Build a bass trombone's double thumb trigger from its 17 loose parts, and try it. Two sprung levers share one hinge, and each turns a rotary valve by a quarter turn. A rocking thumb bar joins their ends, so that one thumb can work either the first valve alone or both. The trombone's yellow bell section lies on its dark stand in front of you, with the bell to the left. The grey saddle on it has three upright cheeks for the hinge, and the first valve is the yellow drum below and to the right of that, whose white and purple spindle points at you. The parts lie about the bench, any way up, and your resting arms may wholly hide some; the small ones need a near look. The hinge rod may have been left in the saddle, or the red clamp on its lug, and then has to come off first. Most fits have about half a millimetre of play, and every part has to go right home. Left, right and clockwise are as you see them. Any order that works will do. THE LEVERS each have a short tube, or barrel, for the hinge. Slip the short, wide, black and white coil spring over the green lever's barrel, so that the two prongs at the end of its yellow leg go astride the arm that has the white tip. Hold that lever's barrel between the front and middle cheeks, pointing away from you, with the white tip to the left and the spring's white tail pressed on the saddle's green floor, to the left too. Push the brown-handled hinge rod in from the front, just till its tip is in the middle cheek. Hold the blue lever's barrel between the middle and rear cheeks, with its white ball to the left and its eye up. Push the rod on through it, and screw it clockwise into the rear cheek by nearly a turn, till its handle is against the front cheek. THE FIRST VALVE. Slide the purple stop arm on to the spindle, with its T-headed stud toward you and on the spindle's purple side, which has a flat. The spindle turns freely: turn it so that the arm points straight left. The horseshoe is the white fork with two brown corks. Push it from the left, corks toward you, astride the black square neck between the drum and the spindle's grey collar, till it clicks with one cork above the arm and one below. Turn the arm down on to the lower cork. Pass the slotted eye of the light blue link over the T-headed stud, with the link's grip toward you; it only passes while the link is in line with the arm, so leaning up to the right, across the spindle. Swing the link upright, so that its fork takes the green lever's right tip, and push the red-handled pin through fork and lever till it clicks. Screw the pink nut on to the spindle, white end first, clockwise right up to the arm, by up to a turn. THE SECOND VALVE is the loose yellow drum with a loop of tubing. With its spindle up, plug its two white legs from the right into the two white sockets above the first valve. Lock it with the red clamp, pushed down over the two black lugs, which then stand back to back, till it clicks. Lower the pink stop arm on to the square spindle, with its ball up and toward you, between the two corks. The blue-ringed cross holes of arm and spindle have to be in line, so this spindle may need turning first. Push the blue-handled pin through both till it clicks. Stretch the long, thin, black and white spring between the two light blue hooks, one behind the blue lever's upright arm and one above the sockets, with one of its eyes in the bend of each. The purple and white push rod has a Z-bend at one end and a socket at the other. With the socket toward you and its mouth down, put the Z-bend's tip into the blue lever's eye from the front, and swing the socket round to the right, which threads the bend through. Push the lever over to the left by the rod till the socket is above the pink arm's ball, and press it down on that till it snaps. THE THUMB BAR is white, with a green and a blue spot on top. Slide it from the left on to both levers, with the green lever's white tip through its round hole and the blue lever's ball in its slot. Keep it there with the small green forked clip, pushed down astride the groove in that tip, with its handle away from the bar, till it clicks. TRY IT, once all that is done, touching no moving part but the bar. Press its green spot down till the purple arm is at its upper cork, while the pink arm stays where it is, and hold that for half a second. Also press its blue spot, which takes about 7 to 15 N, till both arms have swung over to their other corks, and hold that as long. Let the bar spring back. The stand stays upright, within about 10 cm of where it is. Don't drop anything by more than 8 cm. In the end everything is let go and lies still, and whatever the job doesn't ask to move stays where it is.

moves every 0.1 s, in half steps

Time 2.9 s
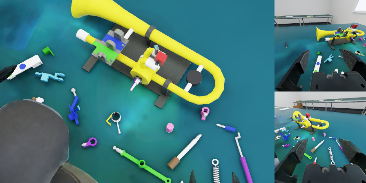C569 R539693279500528596600508497083e501695220 L418693350567528569572498431082e399702281

R499494521492488493460
R499490543485478487460
R498490555477470485472
R496494555475472486491
